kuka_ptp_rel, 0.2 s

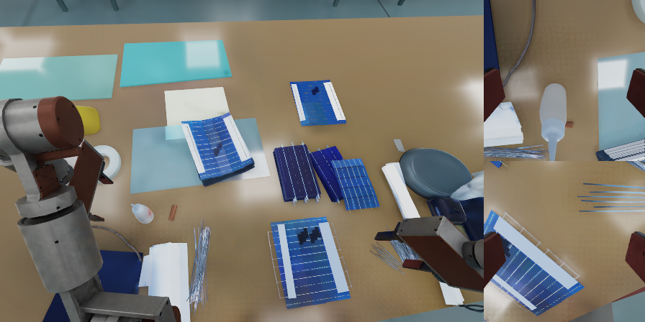R joints 125 -66 -108 -114 50 121 84, 350 -277 108, 14 20 -97, -68 -70 -24, 84. L joints -120 -106 86 -103 23 130 -78, 482 424 129, 2 2 -100, 100 -2 2, 84. Camera 311 125 676, 44 -6 -89, -4 -100 5

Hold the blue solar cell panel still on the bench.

R: PTP_REL {A1 0.88, A2 -1.63, A3 -1.75, A4 1.17, A5 0.06, A6 0.00, A7 6.31}
